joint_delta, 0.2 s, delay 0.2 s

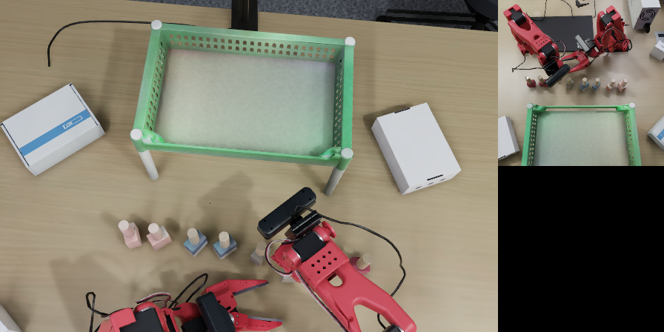R joints -42 0 10 81 12, 150 -61 64, 0 -1 -100, -63 -78 1, 13. L joints 62 19 72 -71 -91, 111 -26 34, 46 -82 -33, 88 47 6, 53. Camera 4 7 831, 36 1 -93, 6 -100 2

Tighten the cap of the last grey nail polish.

R450384688431594487 L508571357569499496
